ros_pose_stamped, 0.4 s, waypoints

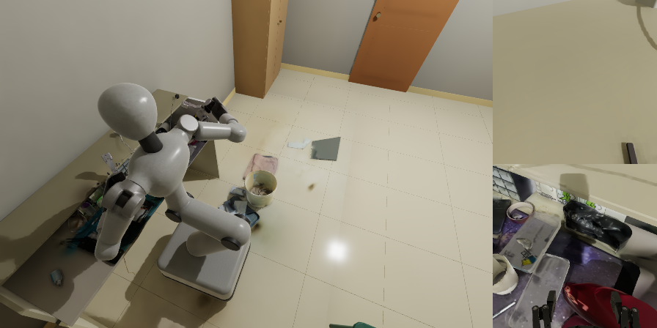R 257 -537 159, 71 38 -59, 48 -88 1, 69. L 444 -42 90, 69 -38 -62, -49 -87 0, 25. Camera -610 515 1236, 24 -61 -75, -93 -36 0
right_pose: {position: {x: 0.2566, y: -0.5371, z: 0.1595}, orientation: {x: -0.863, y: -0.221, z: -0.442, w: 0.109}}
right_gripper: {position: 0.0694}
left_pose: {position: {x: 0.4445, y: -0.0421, z: 0.0897}, orientation: {x: 0.870, y: -0.229, z: 0.423, w: 0.109}}
left_gripper: {position: 0.0251}

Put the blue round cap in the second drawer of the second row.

left_pose: {position: {x: 0.4452, y: -0.0440, z: 0.0877}, orientation: {x: 0.869, y: -0.229, z: 0.424, w: 0.110}}
left_gripper: {position: 0.0146}
